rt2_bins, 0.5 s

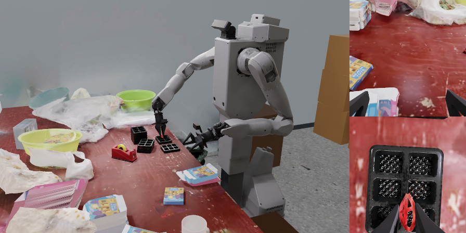R 436 -256 34, -2 42 -91, 100 4 0, 18. L 444 243 168, 93 0 -36, 1 -100 1, 89. Camera 1049 1700 920, -32 -88 -34, -94 34 0

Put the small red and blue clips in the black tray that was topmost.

0 128 128 136 128 128 128 154 128 128 128 128 128 128 3
